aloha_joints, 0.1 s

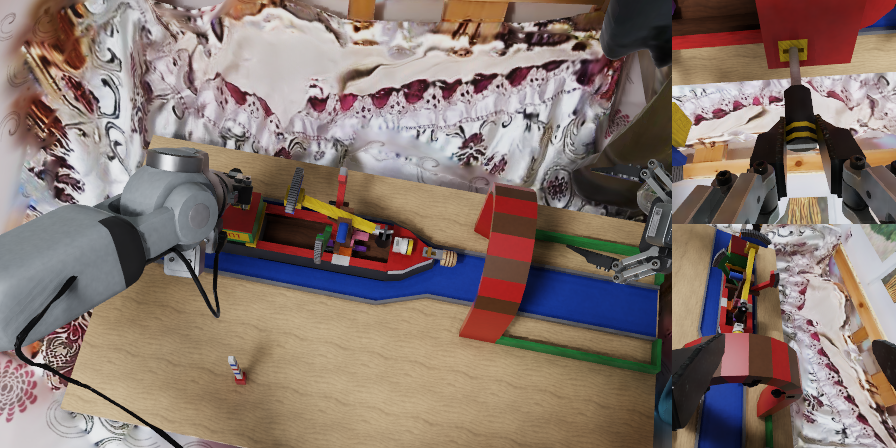R joints 70 4 -97 106 54 -3 -49, 492 -212 470, 47 73 -50, 86 -26 43, 91. L joints -57 -43 103 -102 43 -24 34, 606 212 300, 56 -11 -82, 17 99 -1, 19. Camera 106 59 1290, 40 1 -92, 3 -100 0
[-0.992, -0.750, 1.795, -1.772, 0.752, -0.418, 0.597, 0.19, 1.220, 0.078, -1.700, 1.847, 0.937, -0.056, -0.855, 0.90]

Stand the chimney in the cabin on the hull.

[-0.982, -0.753, 1.797, -1.767, 0.757, -0.414, 0.591, 0.00, 1.220, 0.078, -1.700, 1.847, 0.937, -0.056, -0.855, 0.91]
